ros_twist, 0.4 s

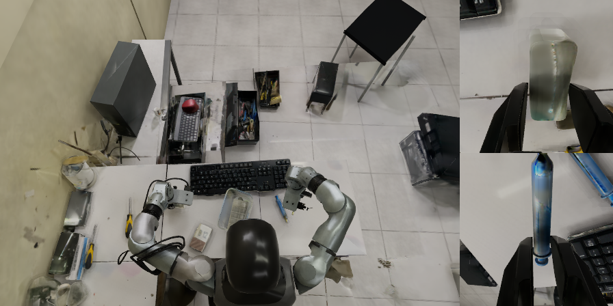R 273 -199 110, -13 -27 -95, 45 84 -30, 13. L 264 285 69, -1 0 -100, -99 11 1, 33. Camera 15 49 1096, 40 1 -91, -2 -100 -2

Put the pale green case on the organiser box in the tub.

right_twist: {linear: {x: 0.000, y: 0.000, z: 0.000}, angular: {x: 0.00, y: 0.00, z: 0.00}}
right_gripper: {position: 0.000}
left_twist: {linear: {x: 0.000, y: 0.001, z: 0.045}, angular: {x: 0.00, y: 0.00, z: 0.00}}
left_gripper: {position: 0.000}
